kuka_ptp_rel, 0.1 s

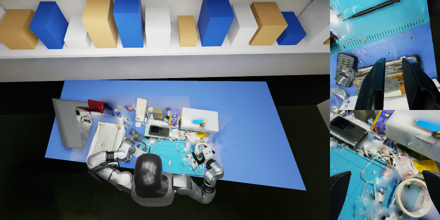R joints 9 -37 -66 -49 15 74 84, 177 -268 204, 73 37 -57, 41 -91 -5, 82. L joints -83 81 -67 -55 -16 55 -73, 172 122 133, -4 -11 -99, -89 46 -1, 18. Camera 18 -40 1157, 41 -2 -91, -1 -100 2

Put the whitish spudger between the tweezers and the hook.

L: PTP_REL {A1 1.14, A2 3.35, A3 1.15, A4 1.40, A5 -1.57, A6 -2.96, A7 0.33}
L: GRIP(17.9)
